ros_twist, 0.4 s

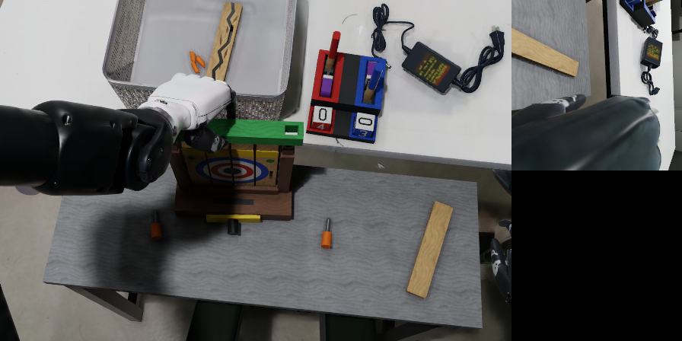R 398 -301 40, 75 37 -55, 62 -7 78, 25, tips -29 86 167, -31 135 176, -32 98 117, -51 101 113, -69 103 108. L 472 115 177, -2 -27 -96, 98 -20 4, 26, tips -12 97 168, -14 143 178, 0 104 118, 20 108 119, 38 109 119. Camera 150 50 875, 36 3 -93, 8 -100 0

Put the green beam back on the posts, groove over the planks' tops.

right_twist: {linear: {x: 0.000, y: 0.000, z: 0.000}, angular: {x: 0.00, y: 0.00, z: 0.00}}
right_gripper: {position: 0.033}
right_thumb: {thumb_x: 0.000, thumb_y: 0.000, thumb_z: 0.000}
right_index: {index_x: 0.000, index_y: 0.000, index_z: 0.000}
right_middle: {middle_x: 0.000, middle_y: 0.000, middle_z: 0.000}
right_ring: {ring_x: 0.000, ring_y: 0.000, ring_z: 0.000}
right_little: {little_x: 0.000, little_y: 0.000, little_z: 0.000}
left_twist: {linear: {x: -0.001, y: 0.007, z: -0.006}, angular: {x: 0.00, y: 0.00, z: 0.00}}
left_gripper: {position: 0.000}
left_thumb: {thumb_x: 0.000, thumb_y: 0.000, thumb_z: 0.000}
left_index: {index_x: 0.000, index_y: 0.000, index_z: 0.000}
left_middle: {middle_x: 0.000, middle_y: 0.000, middle_z: 0.000}
left_ring: {ring_x: 0.000, ring_y: 0.000, ring_z: 0.000}
left_little: {little_x: 0.000, little_y: 0.000, little_z: 0.000}
